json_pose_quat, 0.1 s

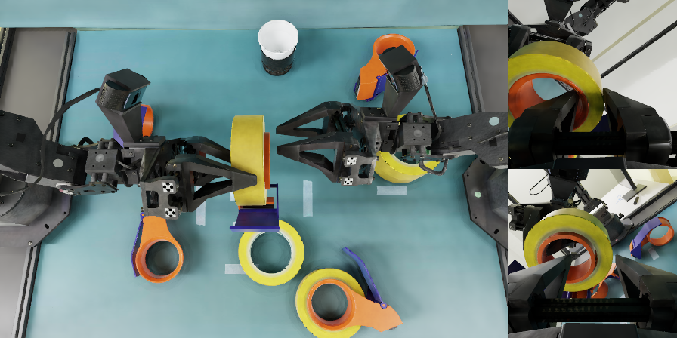R 35 -33 230, 0 100 0, 78 0 -63, 50. L -25 24 278, -1 -100 2, -62 2 79, 26. Camera -135 -4 679, 28 4 -96, 1 -100 -4
{"right": {"position": [0.035, -0.033, 0.230], "rotation": [0.638, -0.637, -0.306, -0.305], "gripper": 0.050}, "left": {"position": [-0.025, 0.024, 0.278], "rotation": [0.676, 0.661, -0.232, 0.229], "gripper": 0.026}}

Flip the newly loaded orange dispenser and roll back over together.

{"right": {"position": [0.038, -0.068, 0.232], "rotation": [0.637, -0.635, -0.306, -0.312], "gripper": 0.055}, "left": {"position": [-0.014, 0.036, 0.273], "rotation": [0.638, 0.680, -0.261, 0.251], "gripper": 0.000}}
